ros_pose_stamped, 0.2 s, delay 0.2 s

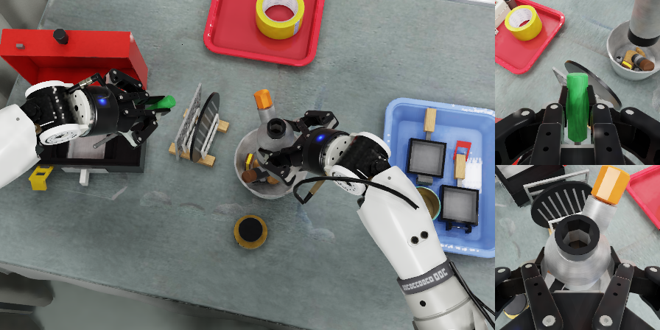R 480 -23 206, 32 64 -70, 90 -44 0, 65. L 484 182 242, 50 -52 -69, -82 -55 -17, 20. Camera 156 -42 1052, 30 6 -95, 21 -98 0
right_pose: {position: {x: 0.4800, y: -0.0230, z: 0.2058}, orientation: {x: -0.781, y: -0.487, z: -0.331, w: 0.206}}
right_gripper: {position: 0.0646}
left_pose: {position: {x: 0.4841, y: 0.1825, z: 0.2415}, orientation: {x: 0.796, y: -0.462, z: 0.376, w: 0.108}}
left_gripper: {position: 0.0201}

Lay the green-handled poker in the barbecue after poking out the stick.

right_pose: {position: {x: 0.4798, y: -0.0230, z: 0.2057}, orientation: {x: -0.782, y: -0.487, z: -0.331, w: 0.206}}
right_gripper: {position: 0.0238}
left_pose: {position: {x: 0.4887, y: 0.2579, z: 0.1561}, orientation: {x: 0.841, y: -0.487, z: 0.237, w: -0.004}}
left_gripper: {position: 0.0000}
